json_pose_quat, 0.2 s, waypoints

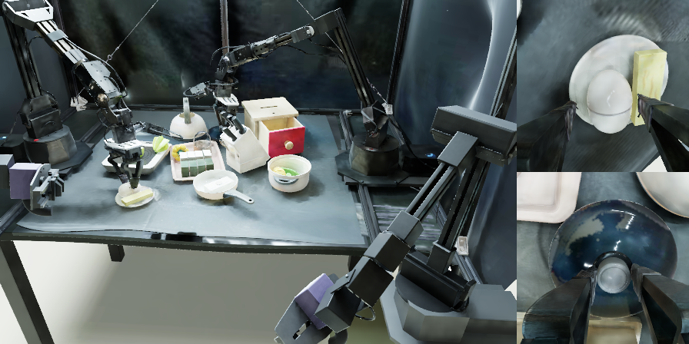R 197 -16 41, -7 16 -99, 90 43 1, 25. L -157 178 39, -18 -15 -97, -69 -69 23, 48. Camera -1017 -215 598, 86 6 -51, 7 -100 0
{"right": {"position": [0.197, -0.016, 0.041], "rotation": [0.070, -0.530, -0.843, -0.048], "gripper": 0.025}, "left": {"position": [-0.157, 0.178, 0.039], "rotation": [0.104, 0.918, -0.380, -0.054], "gripper": 0.048}}

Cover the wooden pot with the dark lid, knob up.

{"right": {"position": [0.204, -0.016, 0.074], "rotation": [0.068, -0.531, -0.843, -0.047], "gripper": 0.019}, "left": {"position": [-0.159, 0.174, 0.048], "rotation": [0.110, 0.918, -0.377, -0.054], "gripper": 0.047}}
